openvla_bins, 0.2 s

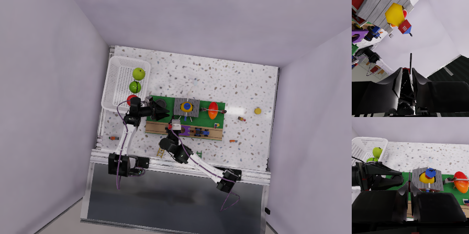R -15 4 1195, 0 -94 33, 100 2 4, 2. L -51 -24 1223, 95 -13 29, 8 -78 -62, 25. Camera 1429, -1 -4 -100

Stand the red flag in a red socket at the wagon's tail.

128 128 128 128 128 128 0 124 129 127 128 127 128 75
